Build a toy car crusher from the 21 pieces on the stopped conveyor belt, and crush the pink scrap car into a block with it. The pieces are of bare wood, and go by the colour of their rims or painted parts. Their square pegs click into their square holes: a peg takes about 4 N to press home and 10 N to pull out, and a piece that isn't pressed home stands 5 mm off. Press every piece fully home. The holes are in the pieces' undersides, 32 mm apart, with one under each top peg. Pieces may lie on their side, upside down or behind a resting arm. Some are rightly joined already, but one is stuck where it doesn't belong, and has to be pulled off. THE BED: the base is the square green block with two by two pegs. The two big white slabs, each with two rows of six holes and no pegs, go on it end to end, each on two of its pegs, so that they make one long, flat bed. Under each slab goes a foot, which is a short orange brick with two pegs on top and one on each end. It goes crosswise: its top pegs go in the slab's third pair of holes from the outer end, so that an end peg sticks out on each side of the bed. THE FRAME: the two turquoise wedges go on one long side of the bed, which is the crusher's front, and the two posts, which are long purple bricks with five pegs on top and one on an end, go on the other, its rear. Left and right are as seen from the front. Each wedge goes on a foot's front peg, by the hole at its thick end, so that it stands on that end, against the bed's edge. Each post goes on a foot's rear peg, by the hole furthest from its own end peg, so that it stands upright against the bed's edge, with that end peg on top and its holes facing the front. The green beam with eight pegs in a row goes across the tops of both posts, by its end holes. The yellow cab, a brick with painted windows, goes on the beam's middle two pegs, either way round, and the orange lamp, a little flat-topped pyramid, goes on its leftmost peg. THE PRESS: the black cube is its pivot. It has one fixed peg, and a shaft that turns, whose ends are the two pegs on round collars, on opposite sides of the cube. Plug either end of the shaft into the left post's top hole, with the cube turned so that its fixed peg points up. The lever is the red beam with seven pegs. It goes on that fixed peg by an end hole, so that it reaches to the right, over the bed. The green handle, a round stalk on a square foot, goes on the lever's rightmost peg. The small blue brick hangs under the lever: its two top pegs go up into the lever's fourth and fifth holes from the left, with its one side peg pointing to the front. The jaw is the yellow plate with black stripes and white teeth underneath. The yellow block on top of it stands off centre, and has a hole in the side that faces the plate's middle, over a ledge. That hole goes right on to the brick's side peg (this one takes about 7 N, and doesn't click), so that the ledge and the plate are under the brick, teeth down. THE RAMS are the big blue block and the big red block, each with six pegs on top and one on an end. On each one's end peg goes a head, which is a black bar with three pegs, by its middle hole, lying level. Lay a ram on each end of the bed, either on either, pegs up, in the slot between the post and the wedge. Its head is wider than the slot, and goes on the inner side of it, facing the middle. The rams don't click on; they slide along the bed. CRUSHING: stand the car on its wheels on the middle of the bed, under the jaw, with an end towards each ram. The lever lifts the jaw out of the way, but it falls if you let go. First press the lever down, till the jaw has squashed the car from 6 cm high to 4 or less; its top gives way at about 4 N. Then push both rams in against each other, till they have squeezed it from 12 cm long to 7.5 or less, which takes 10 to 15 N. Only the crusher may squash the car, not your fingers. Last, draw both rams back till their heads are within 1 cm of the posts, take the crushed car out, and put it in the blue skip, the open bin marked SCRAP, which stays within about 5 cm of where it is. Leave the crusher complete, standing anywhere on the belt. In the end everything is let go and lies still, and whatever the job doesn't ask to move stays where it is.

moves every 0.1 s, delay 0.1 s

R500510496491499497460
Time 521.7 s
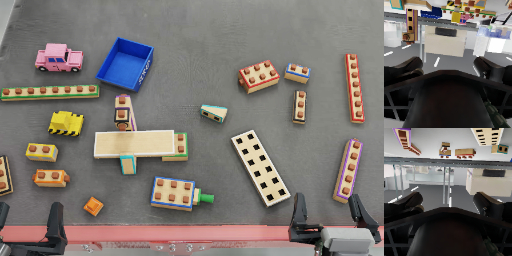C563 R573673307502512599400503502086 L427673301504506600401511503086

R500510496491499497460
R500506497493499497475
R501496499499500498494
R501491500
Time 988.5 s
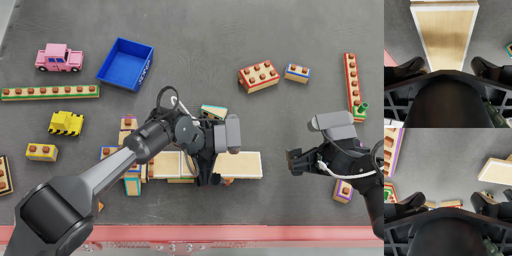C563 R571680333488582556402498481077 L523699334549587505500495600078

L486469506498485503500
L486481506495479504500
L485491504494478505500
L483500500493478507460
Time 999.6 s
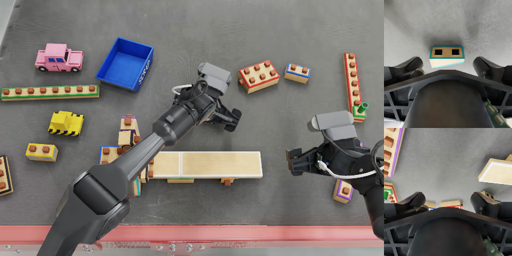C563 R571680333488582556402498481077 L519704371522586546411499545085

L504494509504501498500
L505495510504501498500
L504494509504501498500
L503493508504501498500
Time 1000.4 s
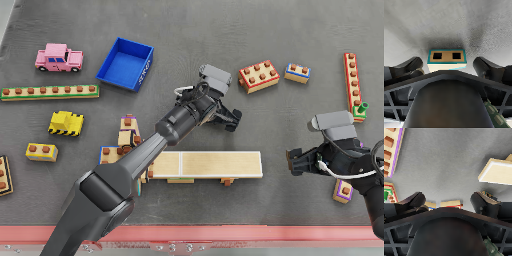C563 R571680333488582556402498481077 L520708373522586546411499545085

L502488506504501498500
L502488506503501499500
L502488505503501499500
L501489504503501499500
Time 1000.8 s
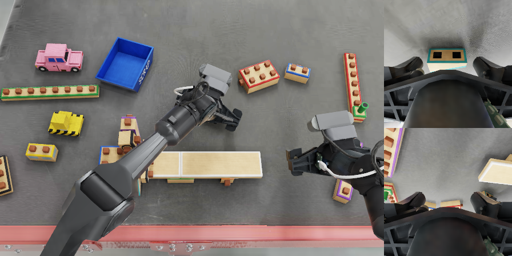C563 R571680333488582556402498481077 L520708374523586547411499545085

L500489503503501499500
L500489503503501499500
L501488504503501499500
L501487504503501498500
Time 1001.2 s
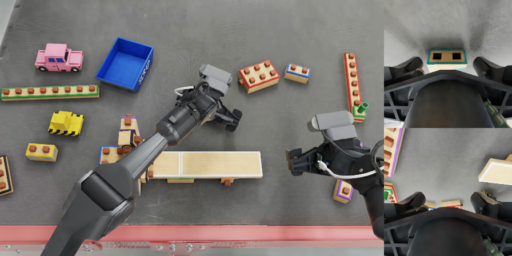C563 R571680333488582556402498481077 L520709373522586546411499545085

L501486504503501498500
L501487504503501498500
L501490503503501499500
L501492502
L501491502
L502489503503501499500
L502485504503502499500
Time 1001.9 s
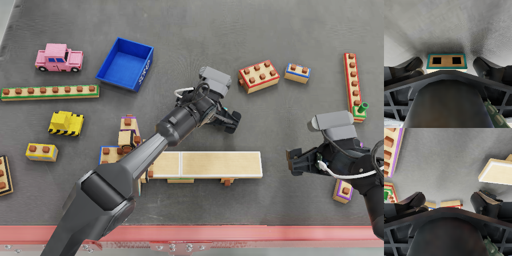C563 R571680333488582556402498481077 L519710373522587545411499545085

L502485504504501499500
L502487503503501499500
L501489503
L501489503503501499500
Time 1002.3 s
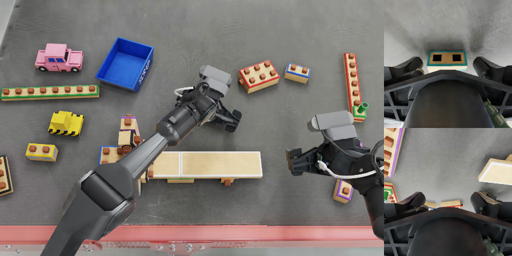C563 R571680333488582556402498481077 L520709373522586546411499546085

L501489503503501499500
L501489503
L501489502
L501489503
L501489503503501499500
L502487503503501499500
L502487503503501499500
L502487503503501499460
L502488503503501499460
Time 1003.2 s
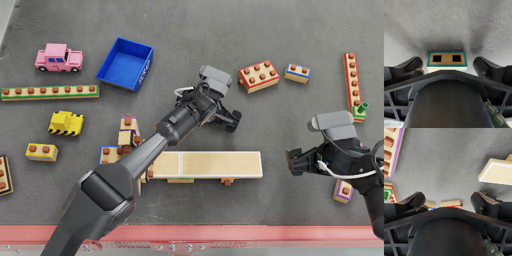C563 R571680333488582556402498481077 L520709373522586546411499546078

L501488503503501499460
L501489503503501499460
L501489503503501499460
L501489503503501499460
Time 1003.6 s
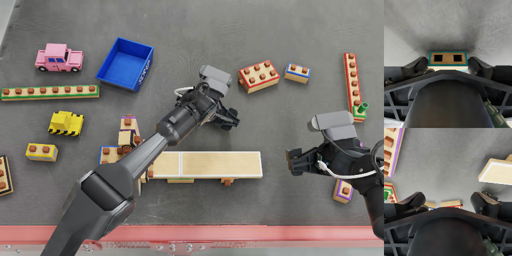C563 R571680333488582556402498481077 L520709373522586546411499546063

L501488503503501499490
L501488503503501499490
L501489503
L501489503
L501489503
L501489503
L501489503
L501489503
L501489503
R498499497501500500478 L501481504503501499490
R496498495501500500478 L501472504504502499490
R495498493502499500489 L498465508509504500490
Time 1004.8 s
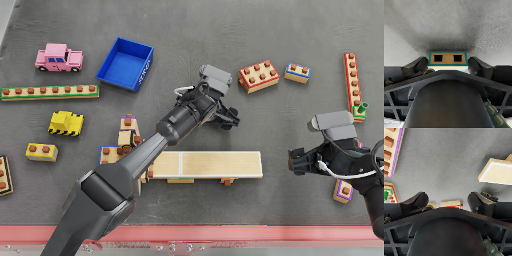C563 R571680333488582556402498481061 L520708374523586546411499546063

R494498491 L495464511513505500490
R493498491502499501500 L492461514517507502490
R492497491503499501500 L491459517521509503490
R491496490503499501500 L491460517522511504490
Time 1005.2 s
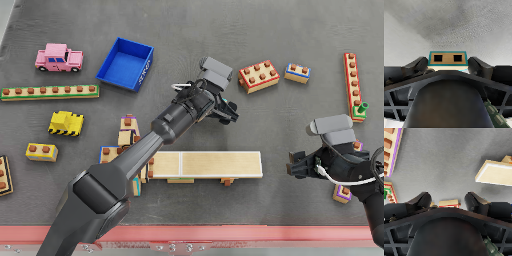C563 R569679331487581557402499480056 L518698376524580555415490552063

R488495490504498502500 L492461515523512504490
R488495490504498503500 L494462513523513504490
R488495490504498503500 L496463511523514504490
R486495490504497503500 L499463508523515504490
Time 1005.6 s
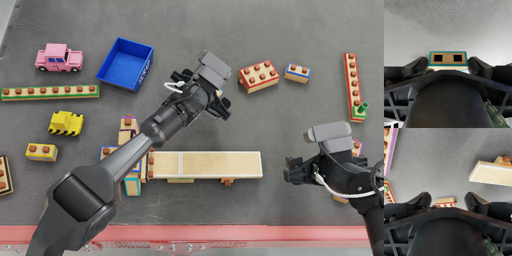C563 R566678328485579560402498478056 L515691379527571566423475558063

R484495490504497503500 L500464506522515503490
R482494490504496504500 L503464502522515503490
R481493490504496504500 L504465500522515503490
R481493489504496505500 L506465497522516503490
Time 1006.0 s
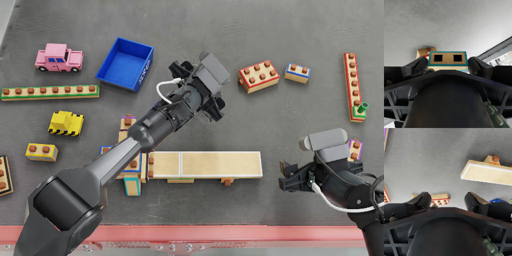C563 R562675325480575563404497474056 L515683380534559573435459564063

R481494488504496505500 L508467495521517503490
R481494489504496506500 L509469492520517503490
R481495489503496506500 L509470490520517502490
R481495490503496506500 L510472486519517502490
